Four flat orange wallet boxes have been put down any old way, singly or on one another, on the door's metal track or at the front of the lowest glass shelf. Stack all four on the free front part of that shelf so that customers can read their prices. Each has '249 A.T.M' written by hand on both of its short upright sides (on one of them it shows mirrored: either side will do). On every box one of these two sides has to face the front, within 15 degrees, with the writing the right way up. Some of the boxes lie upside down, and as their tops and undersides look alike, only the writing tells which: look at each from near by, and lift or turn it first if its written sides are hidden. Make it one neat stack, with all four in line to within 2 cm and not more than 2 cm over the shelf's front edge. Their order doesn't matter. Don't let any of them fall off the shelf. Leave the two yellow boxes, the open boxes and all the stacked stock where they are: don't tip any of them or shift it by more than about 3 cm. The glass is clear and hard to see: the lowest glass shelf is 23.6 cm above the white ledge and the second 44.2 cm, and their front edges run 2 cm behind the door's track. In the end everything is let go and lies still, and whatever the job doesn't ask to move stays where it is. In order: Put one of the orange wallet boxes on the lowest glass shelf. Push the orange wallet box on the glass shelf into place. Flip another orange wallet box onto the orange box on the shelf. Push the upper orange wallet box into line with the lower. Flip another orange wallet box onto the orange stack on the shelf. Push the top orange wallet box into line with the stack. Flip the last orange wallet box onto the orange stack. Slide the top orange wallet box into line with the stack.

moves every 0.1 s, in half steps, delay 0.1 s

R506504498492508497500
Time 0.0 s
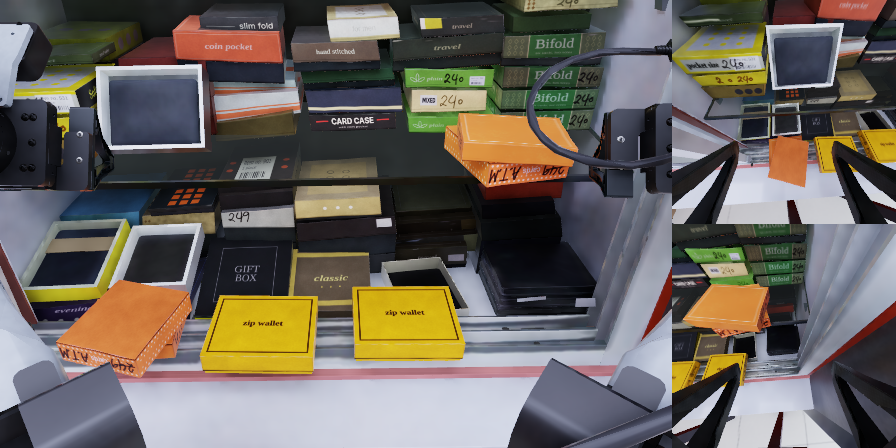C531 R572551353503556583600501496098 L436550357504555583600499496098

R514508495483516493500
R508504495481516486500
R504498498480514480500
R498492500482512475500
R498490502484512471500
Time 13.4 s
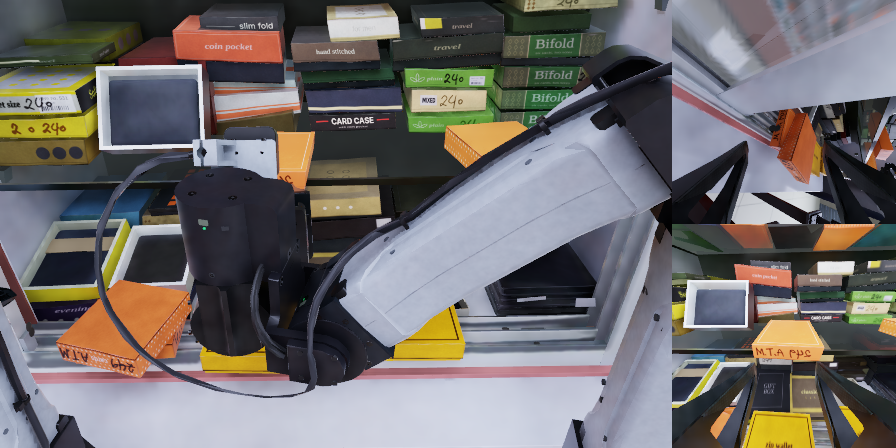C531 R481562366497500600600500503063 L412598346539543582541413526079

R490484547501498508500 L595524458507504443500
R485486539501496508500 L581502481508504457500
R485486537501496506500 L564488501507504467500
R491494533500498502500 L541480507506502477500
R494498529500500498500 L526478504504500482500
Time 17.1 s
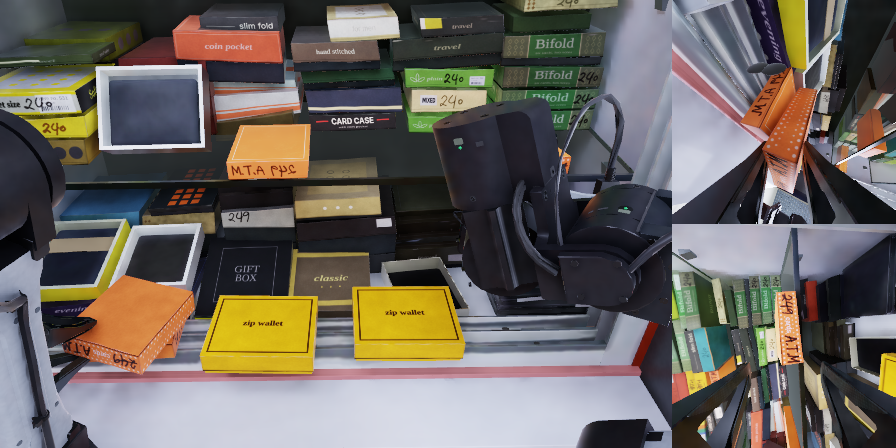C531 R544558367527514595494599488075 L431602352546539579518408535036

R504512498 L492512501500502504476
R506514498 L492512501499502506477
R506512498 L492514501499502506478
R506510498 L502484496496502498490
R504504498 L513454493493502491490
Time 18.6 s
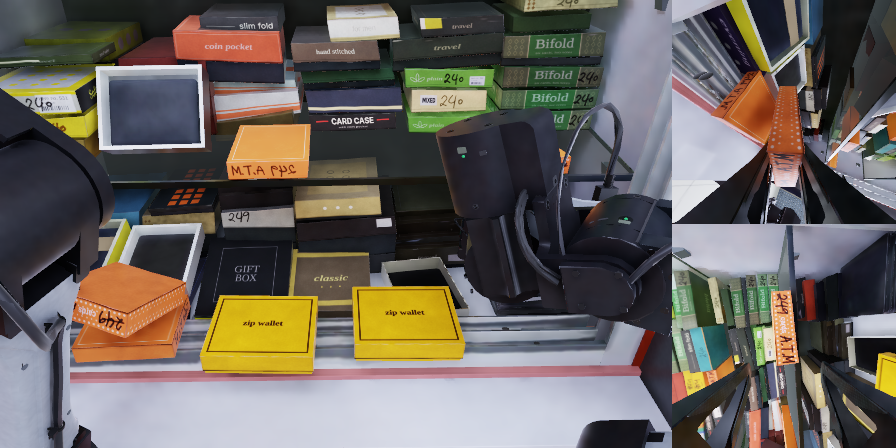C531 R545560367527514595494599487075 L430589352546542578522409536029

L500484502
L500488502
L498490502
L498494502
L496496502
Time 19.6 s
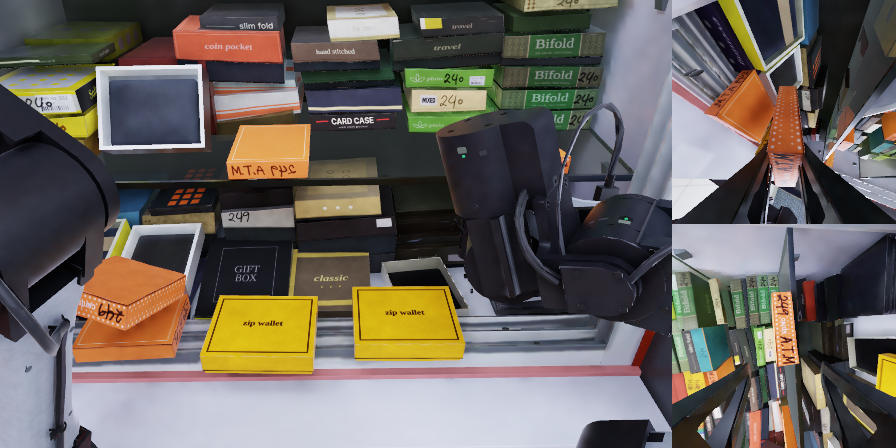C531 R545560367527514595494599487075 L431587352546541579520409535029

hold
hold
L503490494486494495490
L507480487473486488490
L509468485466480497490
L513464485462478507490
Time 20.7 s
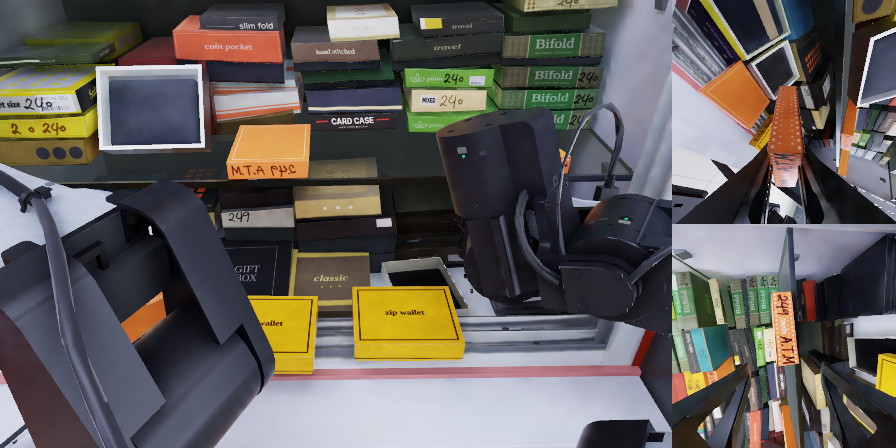C531 R545560367527514595494599487075 L445572348530559575549423541028

L563470465536578613490
L542472474546582613490
L531468483556584614490
L520450496574580612490
L515438507586578611490
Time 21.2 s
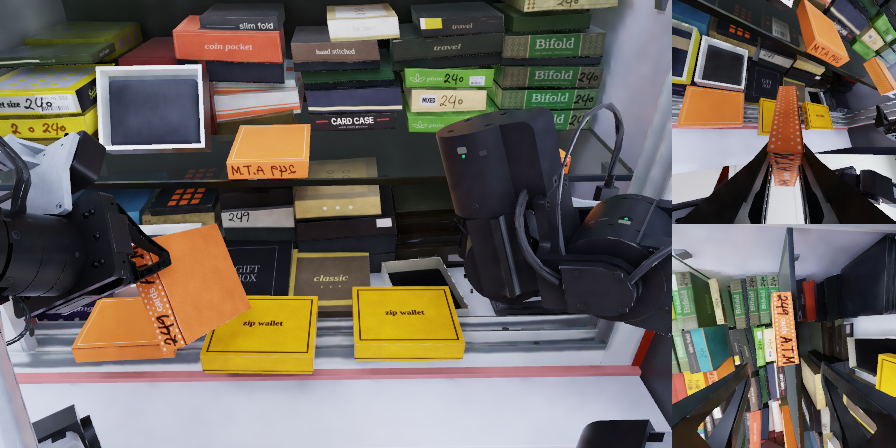C531 R545560367527514595494599487075 L462567339539558571591464479028

L513424515597574606490
L514414523605572602490
L512400527617564597490
L512386529624558592490
L509374535632546589490
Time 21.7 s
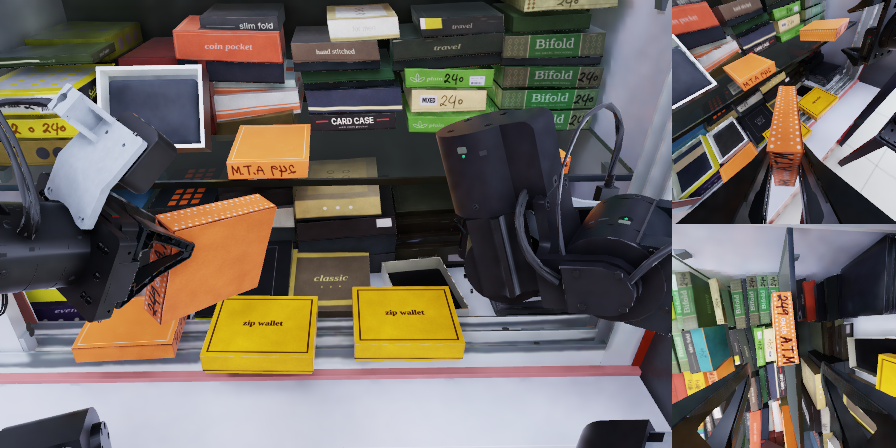C531 R545560367527514595494599487075 L470556336554540574566534433028

L504368544637534583490
L493370563635516575490
L493394555605502555490
L495390559605494549490
L496398573596474540490
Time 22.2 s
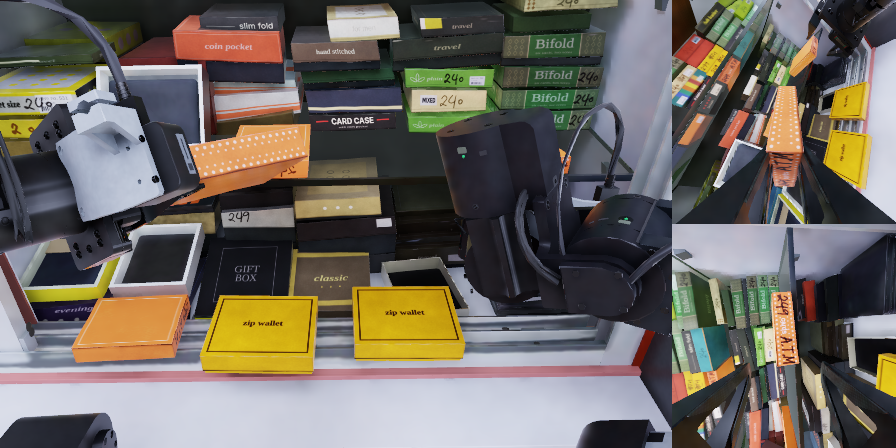C531 R545560367527514595494599487075 L474543340565517574525587458028

L486402601593450530490
L472412623580420515490
L467418633569404506490
L470426615556398495490
L468428597547394486490
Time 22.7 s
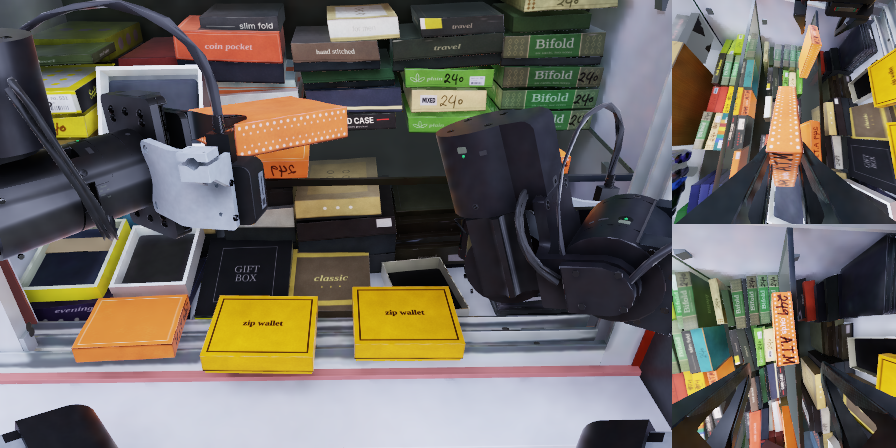C531 R545560367527514595494599487075 L484542353557505582502600493028

L456442578534388475490
L449454562523384468490
L448478549513394465490
L451500538507406463490
L455510536507428463490
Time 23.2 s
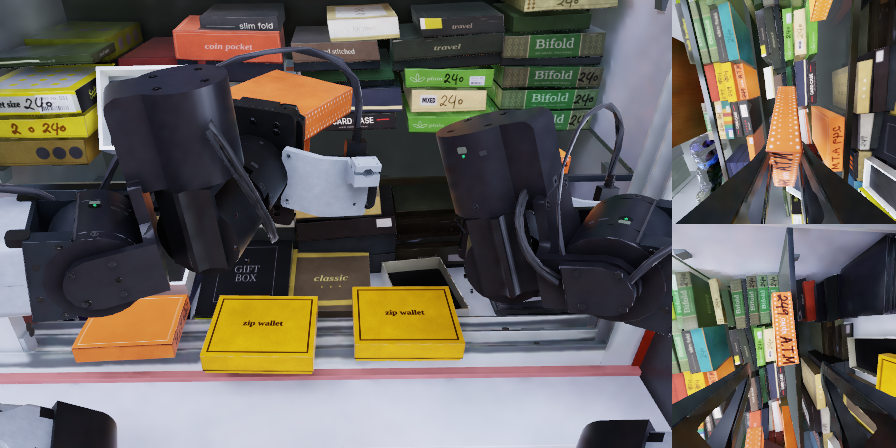C531 R545560367527514595494599487075 L491546366511497599491599504028

L461512535507446465490
L460512525507464467490
L461518517508476471490
L464522505506482477490
L468522503504484482490
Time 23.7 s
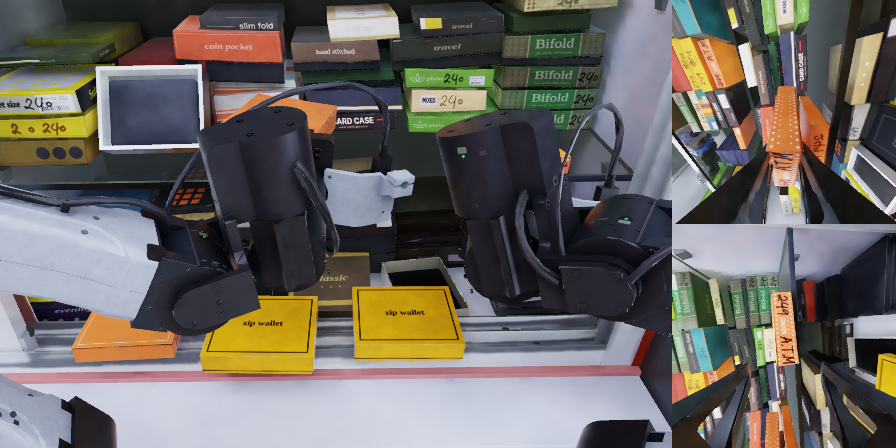C531 R545560367527514595494599487075 L491554372495496600490599503028

L472506500504486482490
L470496499506486479490
L470496499504486482490
L470496499504486482490
L470494501504486482540
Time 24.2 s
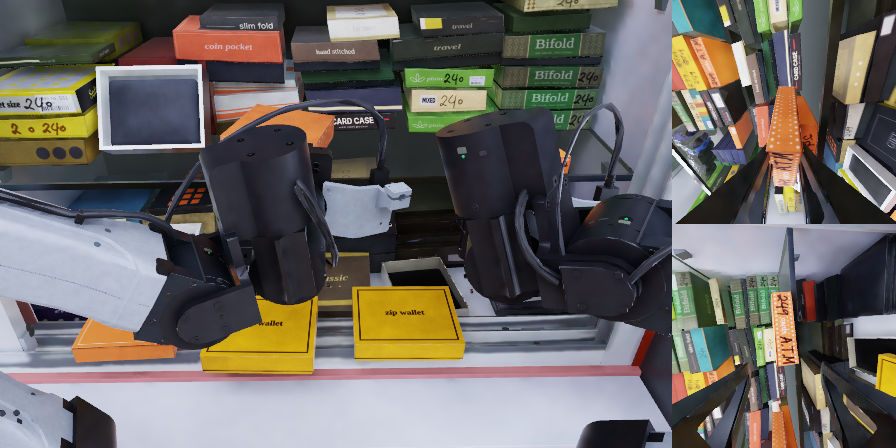C531 R545560367527514595494599487075 L491556372495496600491600503028

L472494498504486482540
L470490499504484482533
L472486496505484484506
L474484472503486486500
L476484450503488488500
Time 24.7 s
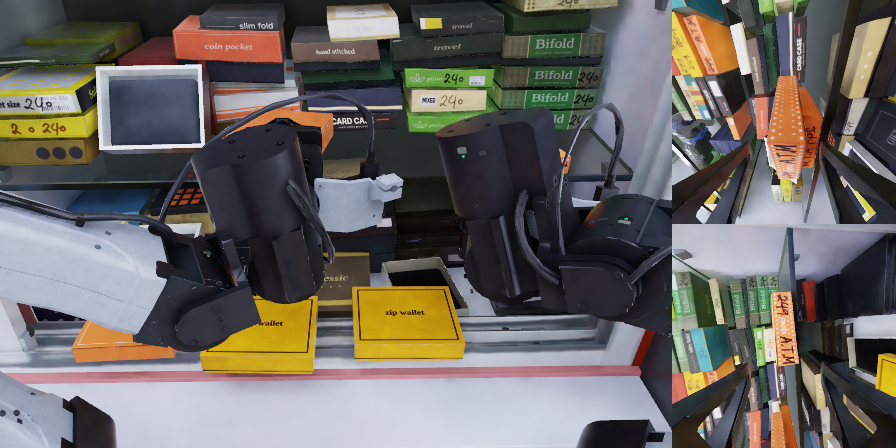C531 R545560367527514595494599487075 L487555372487495599497600504072

L485494439501494484500
L491500443500498480500
L490506453501502440500
L490510457504506401500
L491506469505510373495
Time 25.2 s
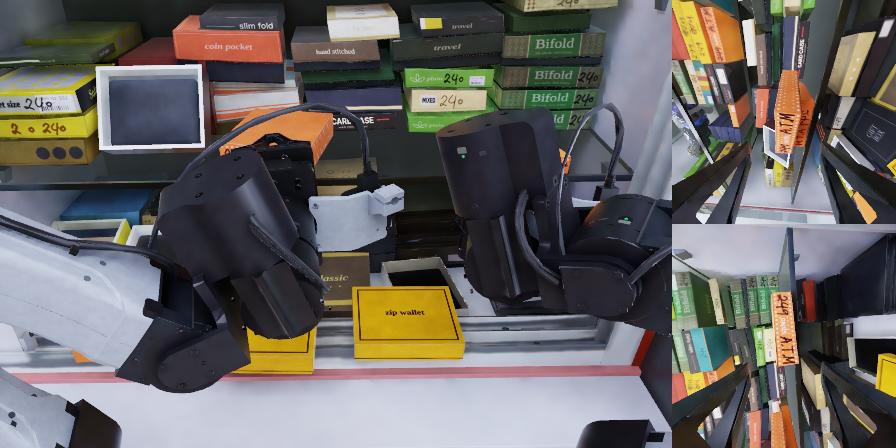C531 R545560367527514595494599487075 L487556361489497599517598505072

L490504479506512359495
L491502491504512357494
L497506492502516361500
L500504496501516363500
L498500500500516361500
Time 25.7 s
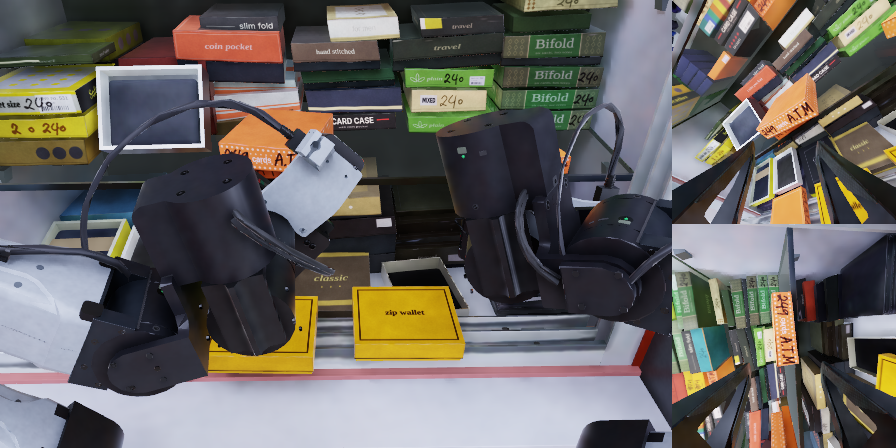C531 R545560367527514595494599487075 L484557358493500600584555506065

L501490506500516378500
L505486510497518396500
L512482527499516438500
L517478541501512468500
L516480547503510488500
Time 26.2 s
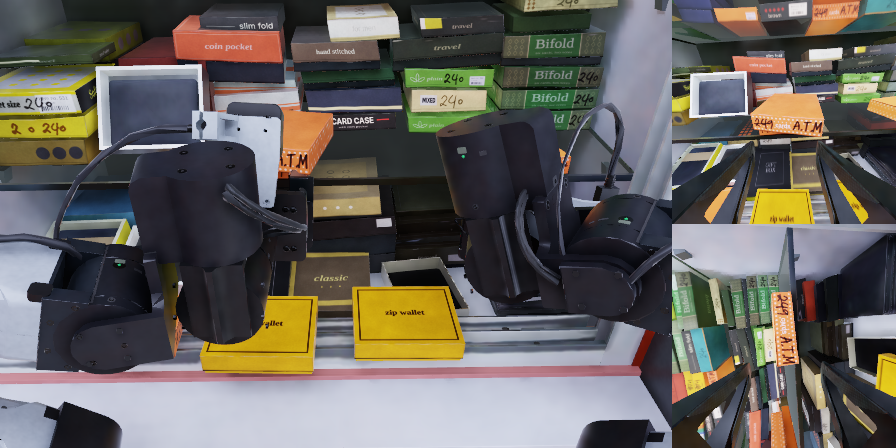C531 R545560367527514595494599487075 L482555362499501600600501501065

L516480545503508494500
L517478541503510494500
L515474539503508492500
L513472537505508492500
L511474535505506494500
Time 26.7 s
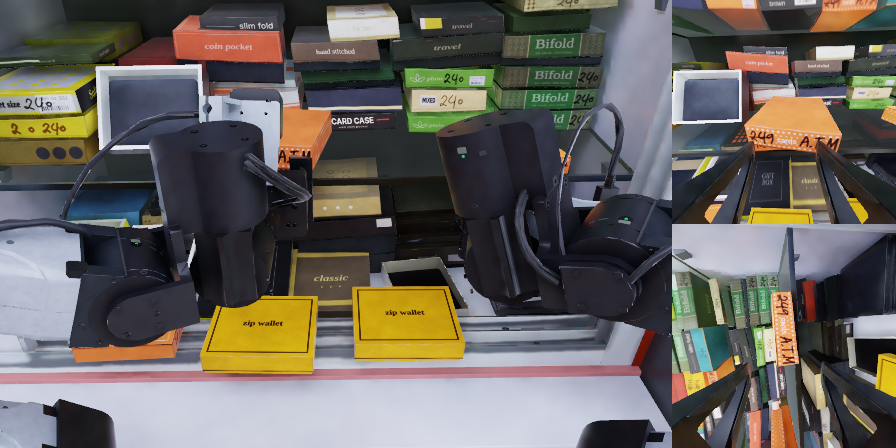C531 R545560367527514595494599487075 L482556371499502600600501501065

L505482532504502496500
L498488528502498498500
L499484516
L503480508
L506478503504502496500
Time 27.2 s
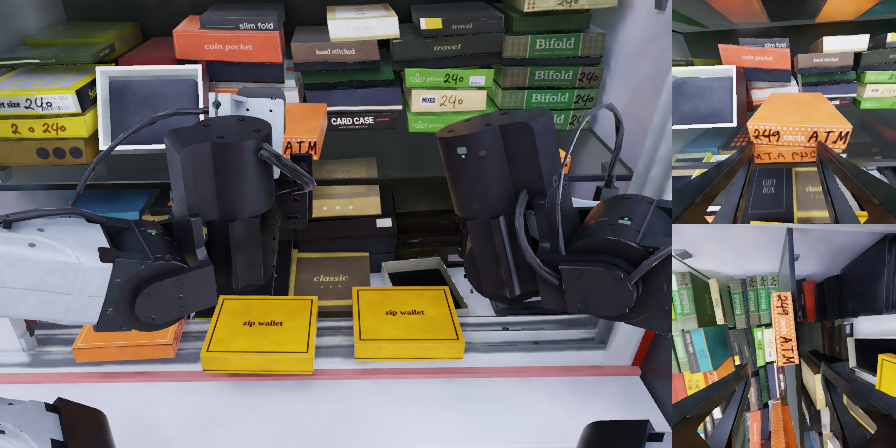C531 R545560367527514595494599487075 L482558376497503600600503503065

L506478503504502496500
L506476503504502496500
L506476501504502496500
L504480502504502496500
L502490500
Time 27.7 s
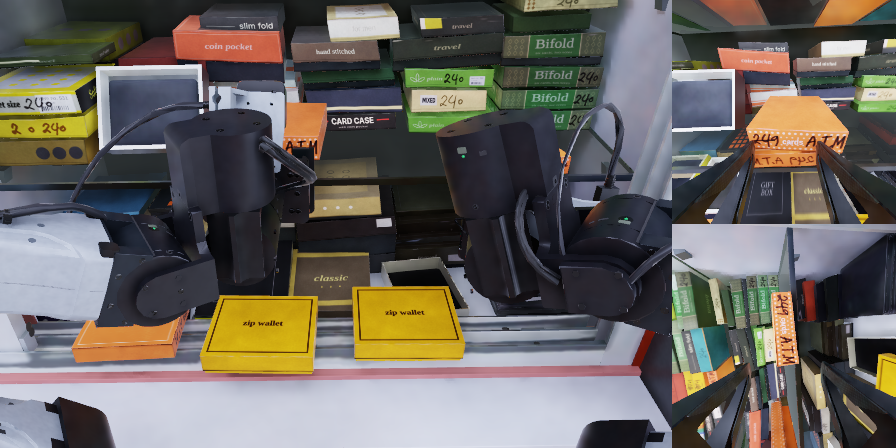C531 R545560367527514595494599487075 L482556376498502600600501502065

L500496500
hold
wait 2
L500508480493498511500
L503516462486496521500
L530512455479504534488
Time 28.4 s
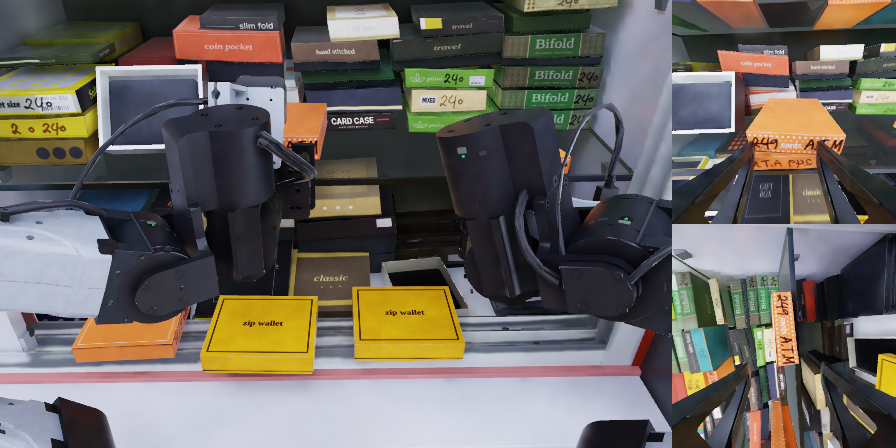C531 R545560367527514595494599487075 L483555374499503600600503501065

L555506461473512542488
L573500480467516541480
L584502491463518539487
L573520508456512528480
L560534517451504518487
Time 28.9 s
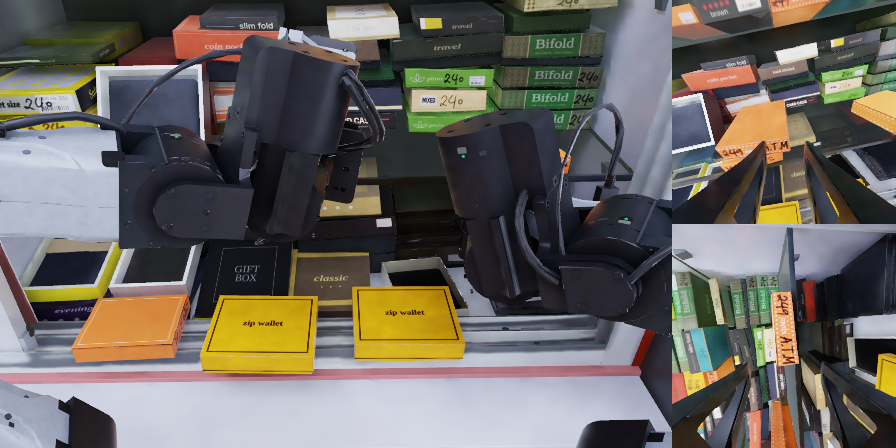C531 R545560367527514595494599487075 L500548371509519598598518487034

L539556533446490501479
L524570542441476489486
L497580554444458481484
L479580560450446476491
L459558556470436482491
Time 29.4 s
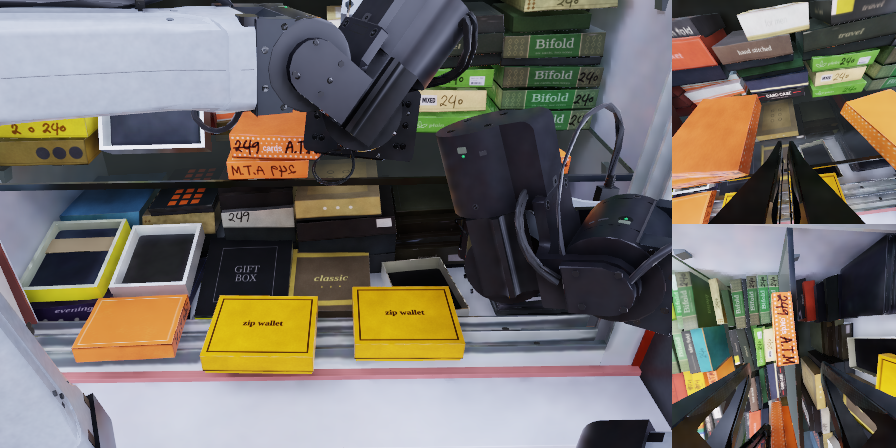C531 R545560367527514595494599487075 L509553384500547588600505498001

L446534551489430493500
L461500533508440503500
L474474524523448512500
L467472513523464514500
L456478508519476514500
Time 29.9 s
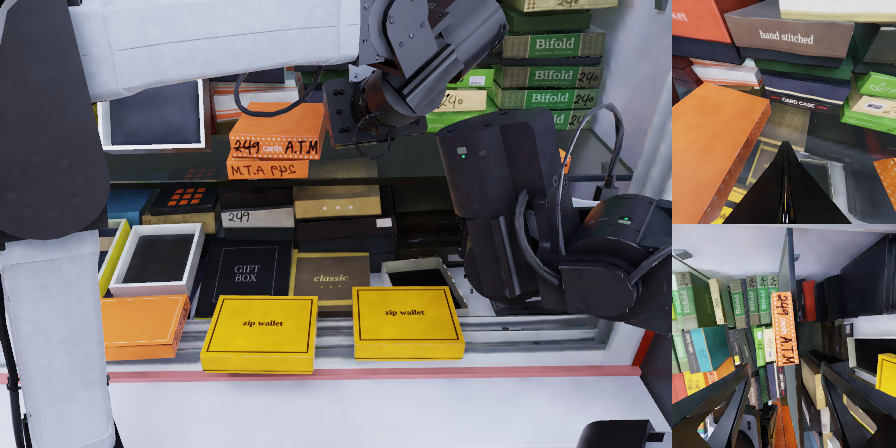C531 R545560367527514595494599487075 L507553394475547585595496530000

L450492498509488513500
L453502494503496512500
L449500492501496510500
L449494492503498510500
L455498492501496508500
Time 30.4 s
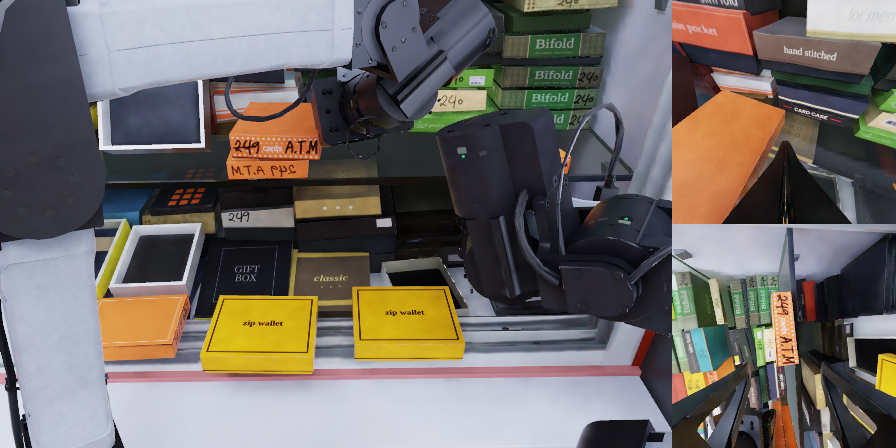C531 R545560367527514595494599487075 L501552395471544585594496534000

L457506492499496508500
L467508493499496508500
L473510492497498510500
L479508492497498512500
L481508492497498512500
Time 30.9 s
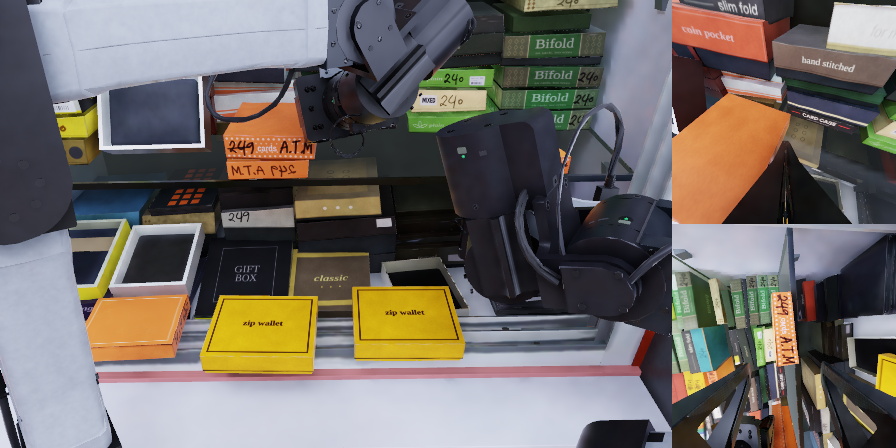C531 R545560367527514595494599487075 L498552395472544585594494534000

L481508492497498512500
L479508492497498512500
L481508492497498510500
L483502493499498508500
L488500495501498506500
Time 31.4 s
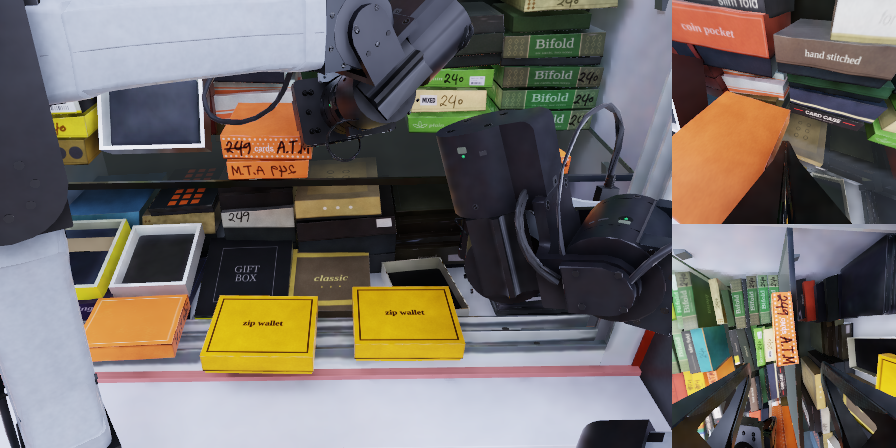C531 R545560367527514595494599487075 L497553394471544585594497534000

L490498497501496506500
L494498499
hold
hold
L504498504
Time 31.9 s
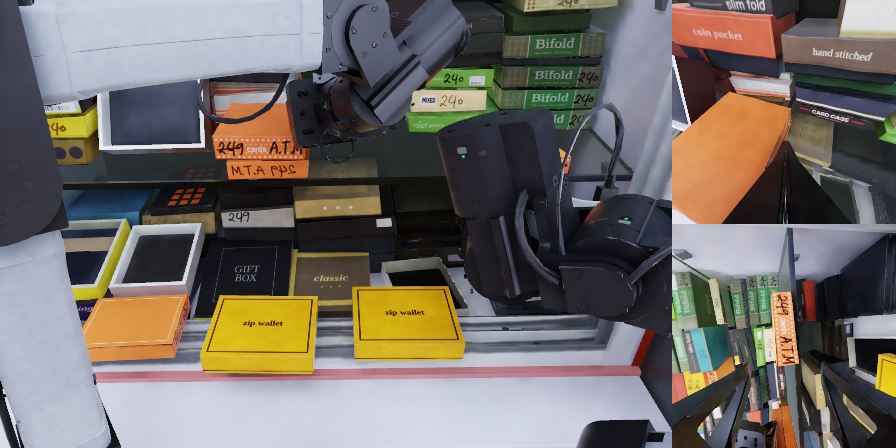C531 R545560367527514595494599487075 L495553393468543584594501535000

L506498503
L506498503
L506498503
L506502503
L506504503
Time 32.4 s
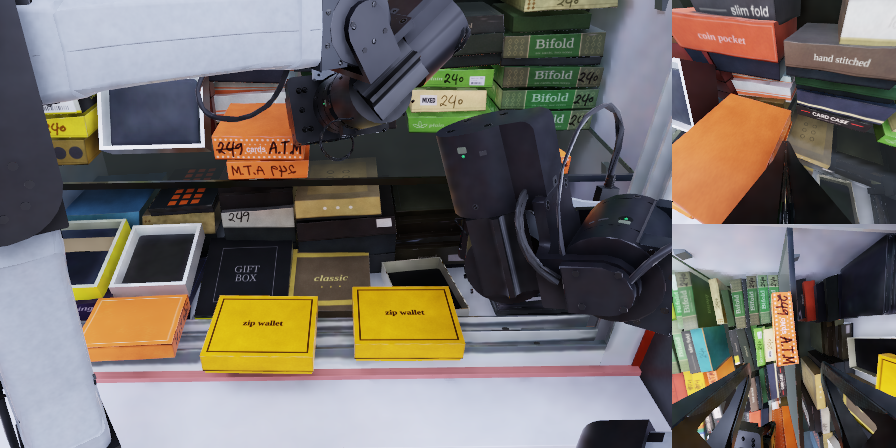C531 R545560367527514595494599487075 L495552393468543584593500536000

L506506501
L504504502
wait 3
L513504483496506496500
L523508466490508495500
L534516449483516491500
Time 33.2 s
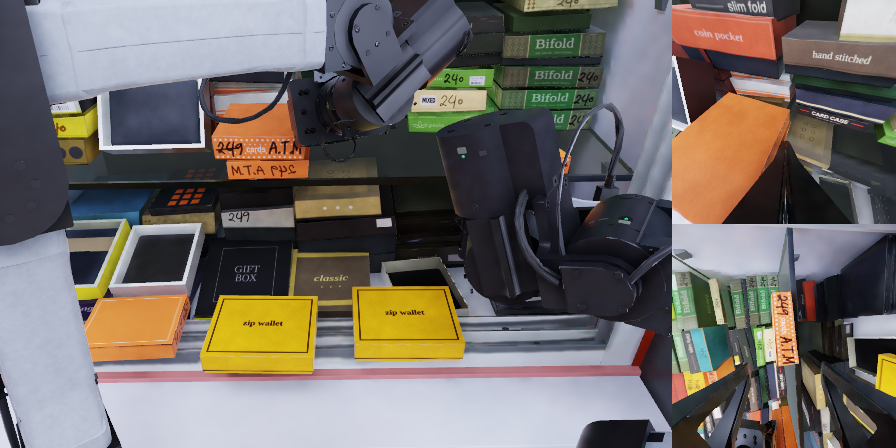C531 R545560367527514595494599487075 L496553393468543584593500536000

L545524438479522488500
L540536428473526488514
L530538423471526488509
R491500515500496500500 L513540413465532489514
R483500532502492502500 L502542407459536491506
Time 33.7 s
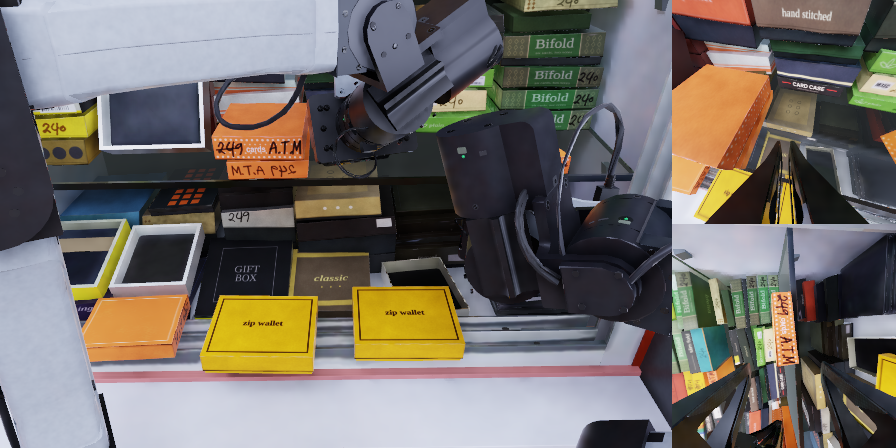C531 R545560367527514595494599488075 L504557382484555582598497522011

R484502544502492500500 L470526406455544490521
R486504547502492500500 L446510406453552490517
R490502545502492500500 L411486419461554489524
R494500543502494502500 L390464437471552488515
R497502536500496500500 L387464449485550491523
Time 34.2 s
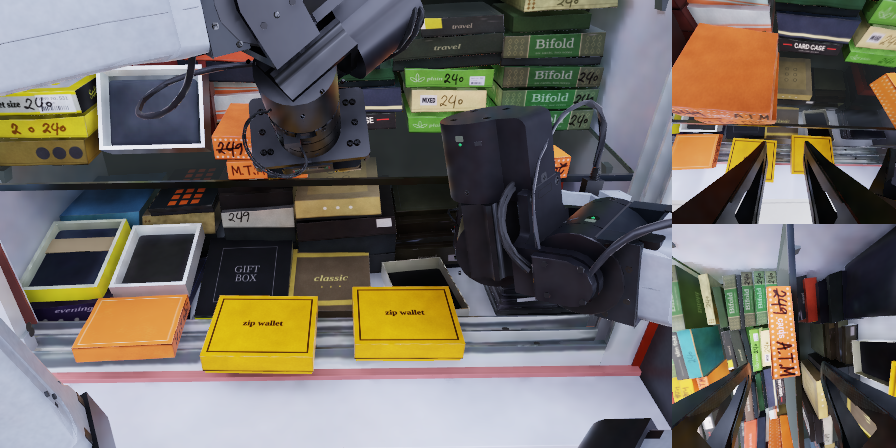C531 R545562374528514595495599487075 L491554369508571570599487501046

R501506530498498498500 L398472452494552495515
R499498516502498500460 L416490455500552498524
R501488506504496504460 L430496460504550500517
R498484502506496503460 L445504465508548503525
R498492502502496500476 L451506470513546507517
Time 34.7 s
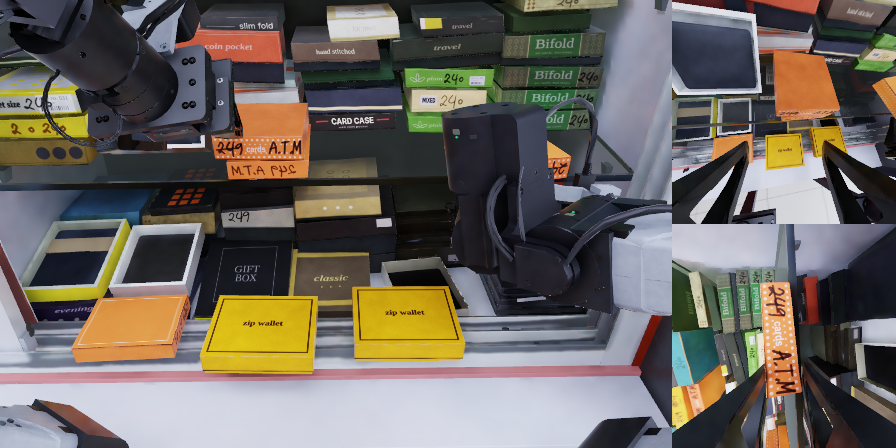C531 R546562377528514595494599487031 L464547364520568571598482490085

R498500502500496498482 L455508472519540510513
R496502502498498498484 L455504470525534512500
R496504502498498498484 L459502467527528516500
R496504502498498498485 L461498471530522520500
R498486500496498494490 L472498474528516520500
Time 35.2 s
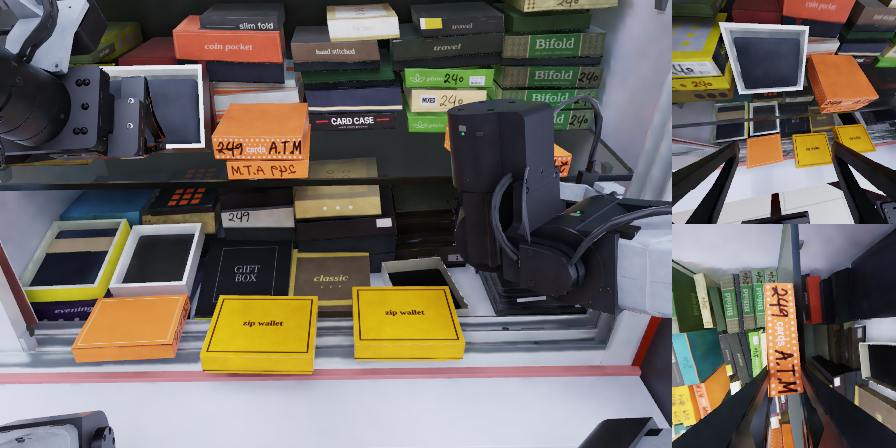C531 R546561377528513595494599488029 L445547359512560579599493490097

R500468498491498493490 L478500480524512518500
R500446500496498496490 L489502485517510513500
R498432502502498502490 L493502491513506507500
R500450502 L510502495508510501500
R500462502506500503490 L520502498508514499500
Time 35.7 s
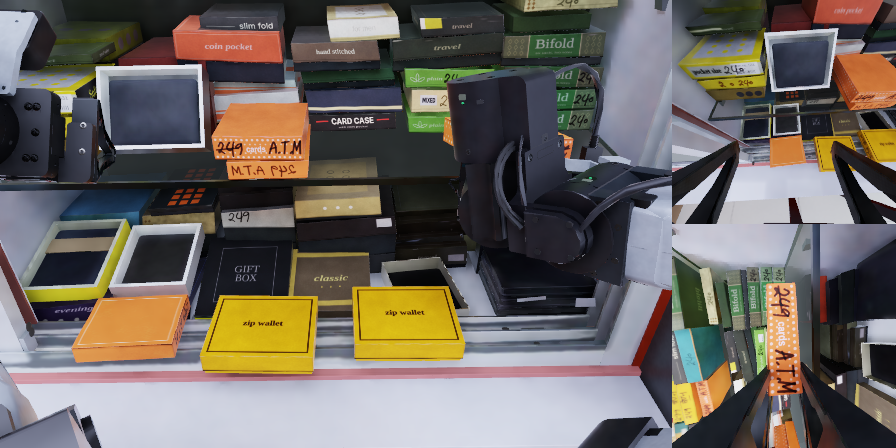C531 R546555378527516595496599485028 L437548356501555583600502497097

R500474502 L524500500506516499500
R502474502506502503490 L522500500506514499500
R502472502506502505490 L520500500506512499500
R502472502506502505490 L520500500506512498500
R502474500506502505490 L518500500506510498500
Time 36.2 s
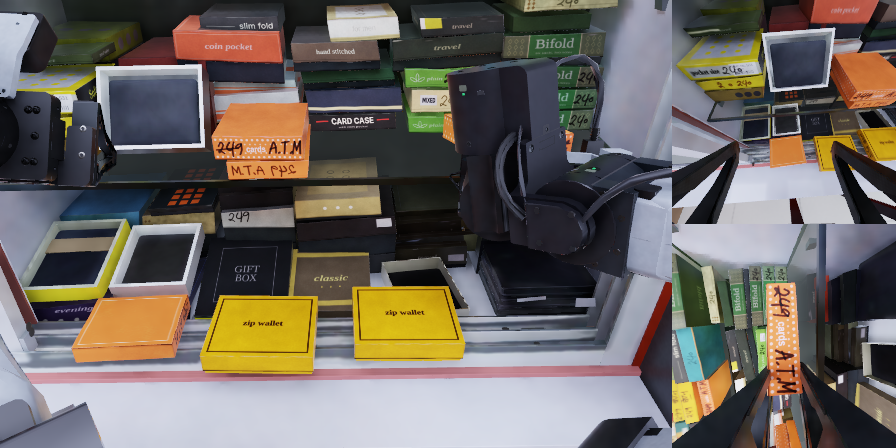C531 R546554378527516595497599484028 L438548355504554584600502494097

R502482500506502503490 L512498501504508500500
R502490500 L506498501
R502492500 L500496502
R502494500
R502496500
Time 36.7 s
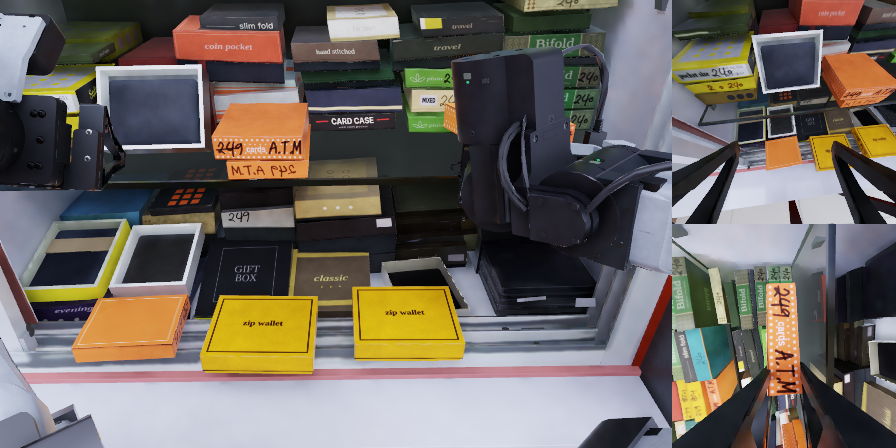C531 R545552378527514595495599486028 L440548355508553584599502490097

hold
hold
hold
hold
hold
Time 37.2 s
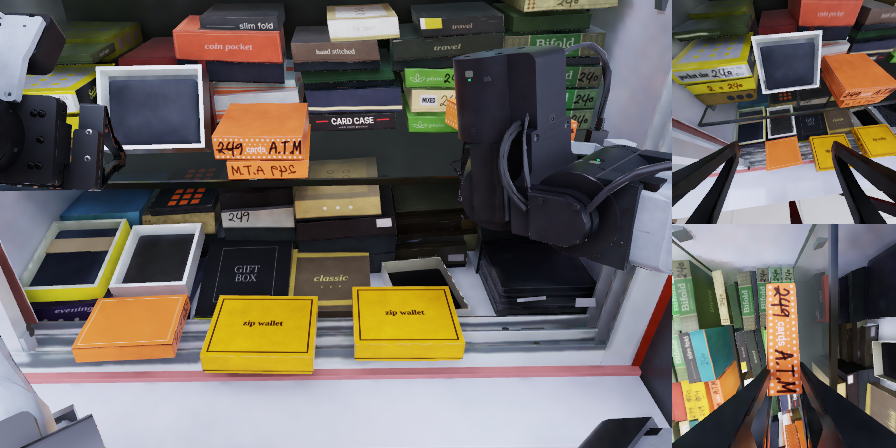C531 R546552378528513595495599488028 L440548355508553584599502490097

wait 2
R502482478498502482490
R504462455499506466490
R476450428496494432490
R448444410494482406490
R430452414490470378490
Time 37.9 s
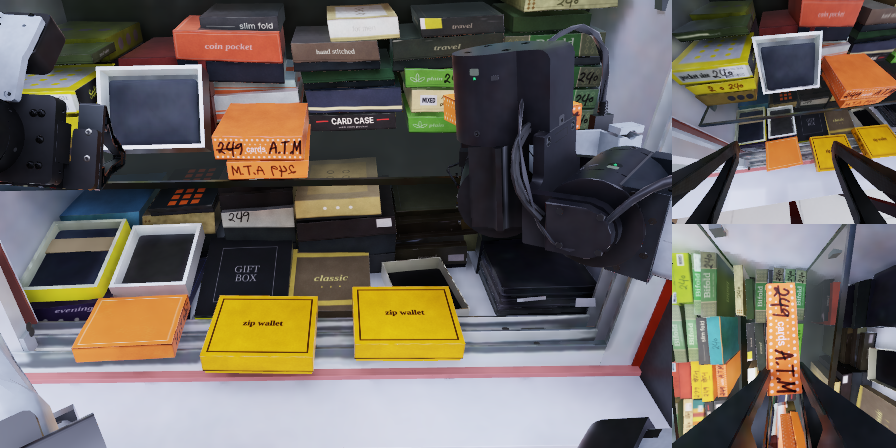C531 R540545369523506597519598489027 L440548355508553585599502490097

R428458426489466364490
R429474444492468352490
R420488455495466346490
R417490465503466345490
R413492471509462347490
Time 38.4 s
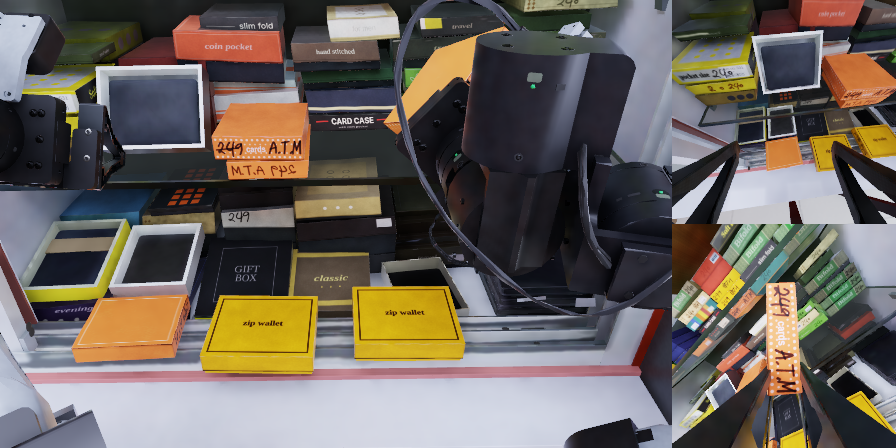C531 R524539356498500600586551501027 L440548356508553584599502490097

R414488479517464348490
R414484483523462349490
R415478495532462351490
R418474503538462352490
R421468513548464357490
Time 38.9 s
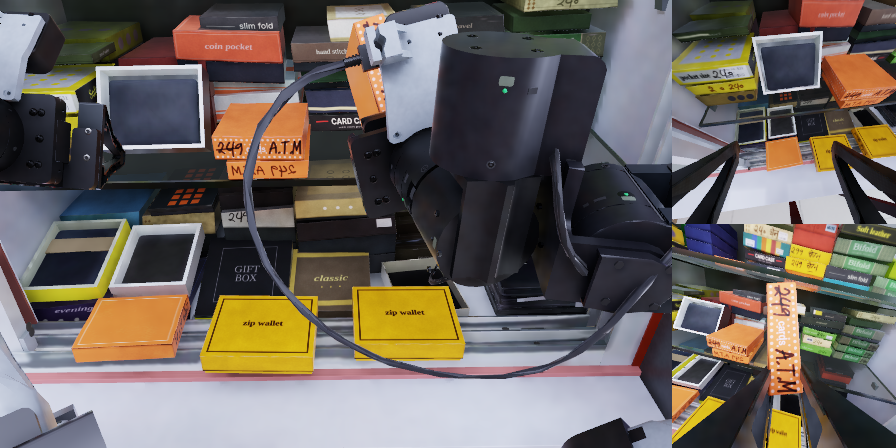C531 R511538354480500598590460519027 L440548356508553585599502490097

R423462519555464361490
R416460525563460370490
R408454526568456378490
R399464537562450402490
R387478544556446421490
